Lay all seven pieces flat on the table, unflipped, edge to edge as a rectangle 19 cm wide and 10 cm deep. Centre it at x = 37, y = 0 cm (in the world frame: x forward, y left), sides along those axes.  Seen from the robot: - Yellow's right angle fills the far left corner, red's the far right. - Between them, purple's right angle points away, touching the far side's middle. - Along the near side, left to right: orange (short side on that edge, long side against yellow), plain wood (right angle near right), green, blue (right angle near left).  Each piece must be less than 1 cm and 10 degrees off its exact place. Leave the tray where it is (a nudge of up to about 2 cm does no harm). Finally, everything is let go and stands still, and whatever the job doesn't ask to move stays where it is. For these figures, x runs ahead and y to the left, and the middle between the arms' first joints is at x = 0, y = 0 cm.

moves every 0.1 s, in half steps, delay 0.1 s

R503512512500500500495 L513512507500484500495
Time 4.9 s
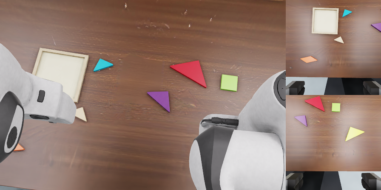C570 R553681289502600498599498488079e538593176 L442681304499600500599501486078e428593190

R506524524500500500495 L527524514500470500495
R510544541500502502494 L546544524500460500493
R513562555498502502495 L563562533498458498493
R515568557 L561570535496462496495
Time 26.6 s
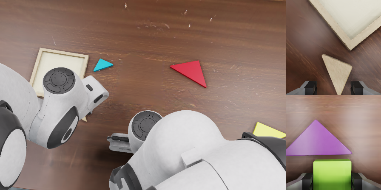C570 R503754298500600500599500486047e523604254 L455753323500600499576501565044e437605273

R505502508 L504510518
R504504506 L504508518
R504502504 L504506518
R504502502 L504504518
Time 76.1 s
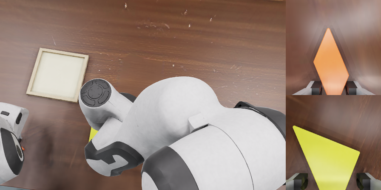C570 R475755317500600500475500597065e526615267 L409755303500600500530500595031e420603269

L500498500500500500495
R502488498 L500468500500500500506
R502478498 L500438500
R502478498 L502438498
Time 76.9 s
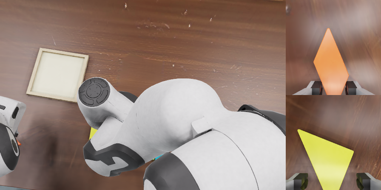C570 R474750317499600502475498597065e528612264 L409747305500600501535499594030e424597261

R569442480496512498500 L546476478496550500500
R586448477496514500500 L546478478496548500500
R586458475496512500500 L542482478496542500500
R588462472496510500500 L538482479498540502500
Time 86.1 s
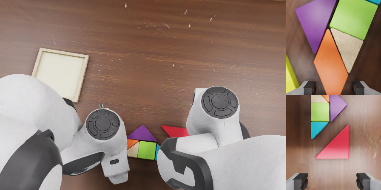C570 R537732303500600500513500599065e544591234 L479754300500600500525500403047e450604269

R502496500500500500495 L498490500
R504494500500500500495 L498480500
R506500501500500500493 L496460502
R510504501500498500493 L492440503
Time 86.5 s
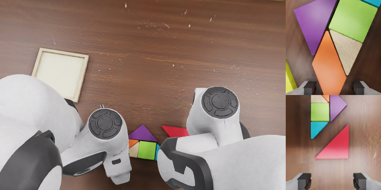C570 R537732303500600500514500599057e544591234 L480754299500600499527499404047e449603268

R512514501500498500493 L473430514504512500500
R514524501500498500493 L454426522504520500500
R516536503500498500493 L424438529504528500495
R516542505502498500493 L406450532504534502495
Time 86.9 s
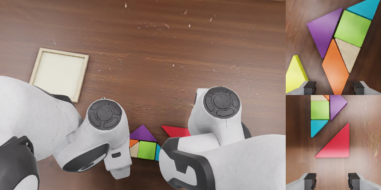C570 R538733303500600499514501599038e545592235 L480748303501600499523498403045e443600265

R511538507502498502496 L416464523502528502493
R507540507502500502493 L416478525502530502493
R503542508502498502505 L418486527502532502495
R503536510 L428490524502530502500
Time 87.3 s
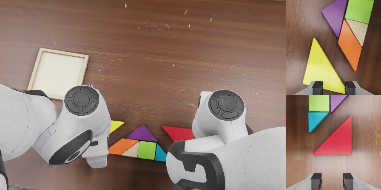C570 R541738303500600498514502599029e548594240 L469744309501600499509499400030e436597262

R501540508 L432502526502534502496
R499542508 L442512525502536502500
R497534508 L458514520502532502500
R495540506 L471528513500522502506
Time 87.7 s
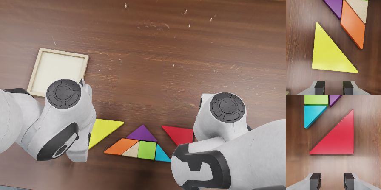C570 R542743303499600498513502599030e550597245 L460744313500600500495500400025e432598263

R495540508 L485538507500514500500
R495542506 L490542505500510500500
R495536506 L496536504502508500500
R493532507 L500532504502506500500
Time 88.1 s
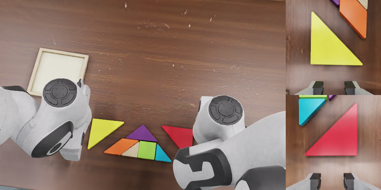C570 R542748303499600498513502599030e551600251 L457748314499600499489499401028e431600267

R493526509 L502526504
R495524508 L500524504
R495522508 L500522504504504498500
R495522506 L498520502504504498500
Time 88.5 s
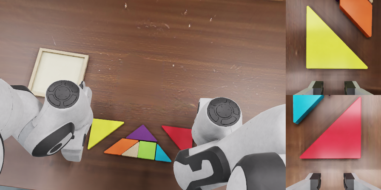C570 R542751303499600498513502599030e551602254 L457752314499600498488498401028e432603271

R495522506 L498520502
R495518506 L498516502
R495512506 L498510504
R495508506 L500506504
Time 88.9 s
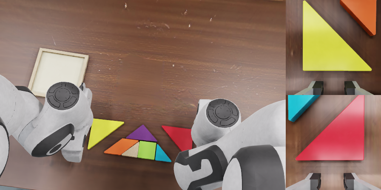C570 R542754303499600498513502599030e550604257 L457754314500600498488498401028e432604273

R495504506 L500502504506502499500
R495504506 L498502502506502499500
R495502506 L498502502506504499500
R495502506
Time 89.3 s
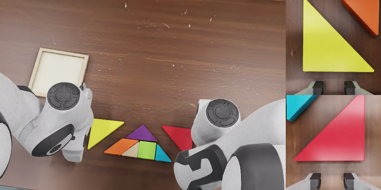C570 R542754303499600498513503599030e550604257 L457754314499600498488498401028e433605273

R494504504
R494504504
R494504504
R494504504
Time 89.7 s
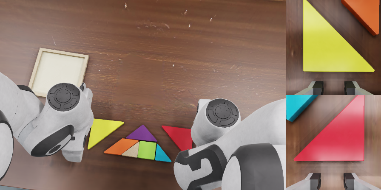C570 R542754303499600498513502599030e550604257 L457754314499600499488499401028e433605273

R496504504
R496504504
R498502502
hold
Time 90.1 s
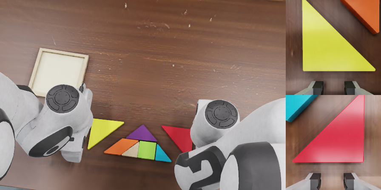C570 R542754303499600499513501599030e550604258 L457755314500600500486500401028e433605274

hold
hold
R486500503 L512498499
R476502504 L522500496
R464502503 L532500495
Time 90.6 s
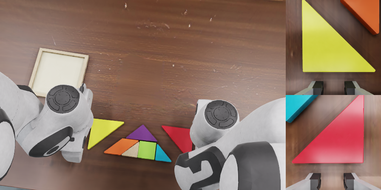C570 R541754304499600499513501599030e549605258 L458755314500600500486500401028e434605274

R460502503 L538500495
R460502503 L540500497
R462502503 L540500497
R464502503 L538500499
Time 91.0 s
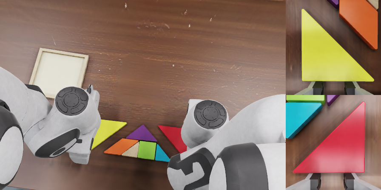C570 R535754304499600500513500599030e547605258 L463755313500600501486501401028e437605274

R466502503 L536502497
R474502504 L528502498
R478502504 L524502498
R482502504 L522502498
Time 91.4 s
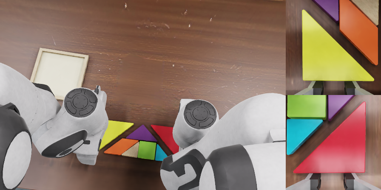C570 R530755304499600500512500599030e544605259 L468754312500600501486501401028e439605274

R482502502 L520502498
R482502502 L520502498
R482500502 L520502498
R484500501 L518502498
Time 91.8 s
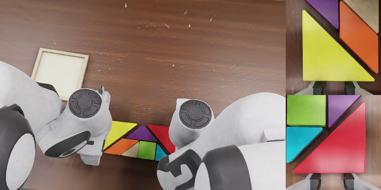C570 R527755305499600500512500599030e543605259 L470754312501600502486502401028e440606274

R488500501 L514502499
R490500501 L512502499
R494502499 L508502499
R496502498 L506502499
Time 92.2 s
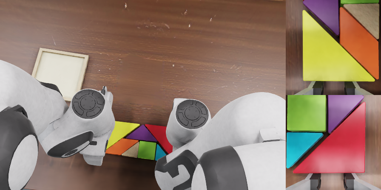C570 R526755305499600500512500599030e542605259 L472754312501600502485502401028e441606274

L504502500
hold
hold
hold
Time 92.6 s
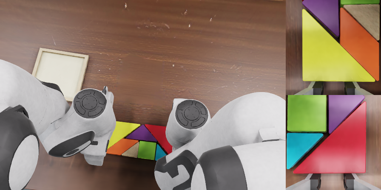C570 R526755305499600500512500599030e542605259 L472755312500600501486501401028e441606274

hold
hold
hold
hold
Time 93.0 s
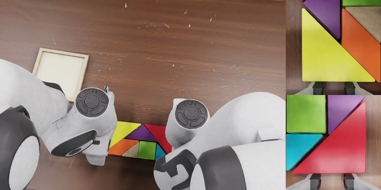C570 R526755305499600500513500599030e541605259 L473755312500600500487500401028e441606274

hold
hold
hold
R510496499 L488496501
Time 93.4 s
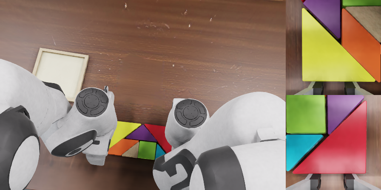C570 R525755305500600500513500599030e541605259 L473755312500600500487500401028e441606274

R520492498 L478494502
R530464497 L468466503
R538438497 L464438503
R546424494 L458424502
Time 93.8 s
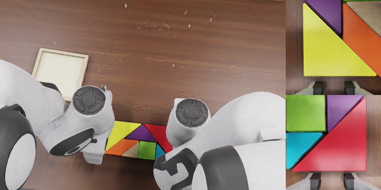C570 R526755305499600499514502599030e543605258 L471754313500600499486499401028e439605273

R553414491 L451418496
R567402480504498496500 L435406492
R578392471504498496500 L423398487
R589382466504496496500 L413388487
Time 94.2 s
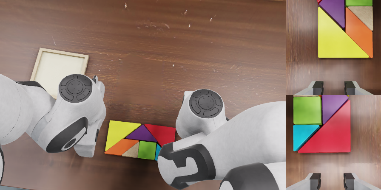C570 R532746307498600498515502599030e547600251 L466745316502600498487499401028e433600266

R597376464503496494500 L400382486504500506500
R589388462505496492500 L406396484505500510500
R577404463505496492500 L418412481505500512500
R551436465503496492500 L444444479505500512500
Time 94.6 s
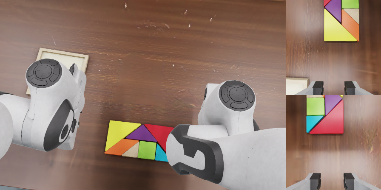C570 R544732306496600499514502599030e547592236 L455731318505600498487499401028e432592250

R531462469503498492500 L468468479505500510500
R520480474501498494500 L480486480503500508500
R516488477 L486494481503500506500
R516490479 L487496485
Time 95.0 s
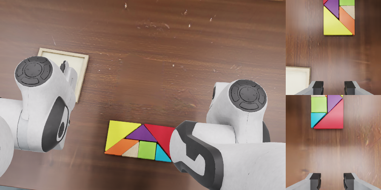C570 R547726304498600499514501599030e543589228 L452726317502600499487500401028e436589242

R516488481 L485494487
R516488481 L485494487
R516488481 L485494487
R517488483 L485494487
R517488483 L485494487
R515488483 L487492489
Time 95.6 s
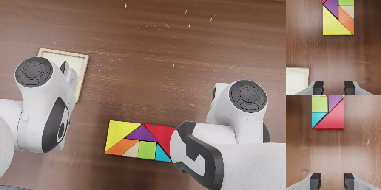C570 R547727304498600499514501599030e543589228 L451726316502600499486499401028e436589242

R513486485 L487492491
R513486487 L492492495
R513486487 L494494499
R513486487 L498496500
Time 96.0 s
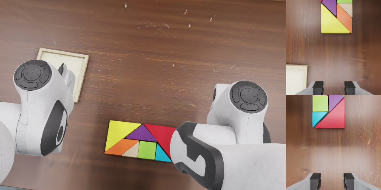C570 R547727303498600499514501599030e543589228 L450725315501600500487500401028e437589240

R513488487 L498498500
R513488487
R511488487
R509490489
